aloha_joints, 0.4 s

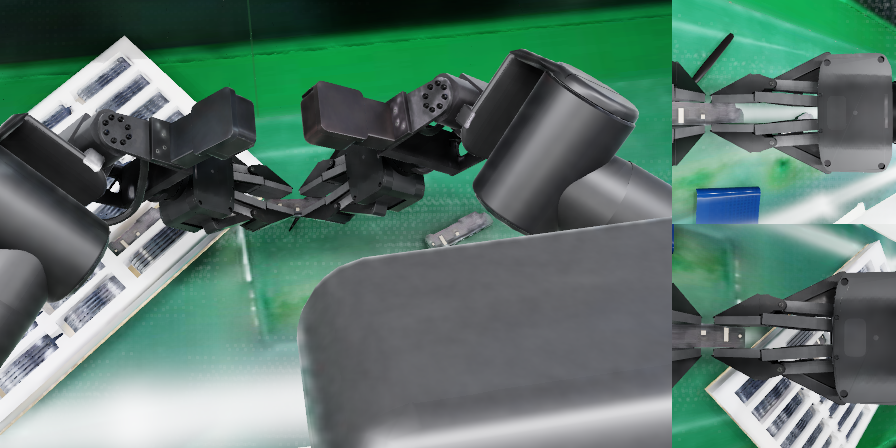R joints -27 -25 51 -108 6 48 56, 369 46 90, 0 64 -77, 100 0 0, 18. L joints -15 42 -34 -109 1 26 -63, 370 91 95, -1 -70 -71, -100 1 0, 18. Camera 45 66 881, 35 -4 -94, -11 -99 0
[-0.262, 0.739, -0.594, -1.894, 0.015, 0.460, -1.103, 0.17, -0.473, -0.431, 0.895, -1.882, 0.112, 0.841, 0.981, 0.17]

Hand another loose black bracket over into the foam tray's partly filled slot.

[-0.259, 0.739, -0.593, -1.891, 0.020, 0.452, -1.106, 0.00, -0.472, -0.430, 0.896, -1.884, 0.113, 0.843, 0.980, 0.53]
